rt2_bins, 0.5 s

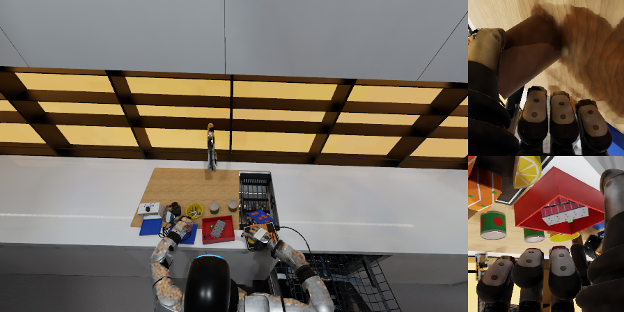R 242 -124 119, -1 54 -84, -74 -57 -36, 56, tips -11 -61 143, -10 -132 145, 3 -82 91, 19 -84 92, 32 -91 84. L 448 260 36, 89 -5 -44, 5 100 -2, 36, tips -4 79 139, -3 128 141, 6 89 85, 19 95 84, 32 100 78. Camera -66 -42 963, 71 -1 -71, 1 -100 3

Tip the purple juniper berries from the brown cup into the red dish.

0 128 128 128 128 128 128 67 128 128 128 128 128 128 128 128 128 128 128 128 128 128 128 128 128 127 129 129 129 189 128 128 128 128 128 128 128 128 128 128 128 128 128 128 128
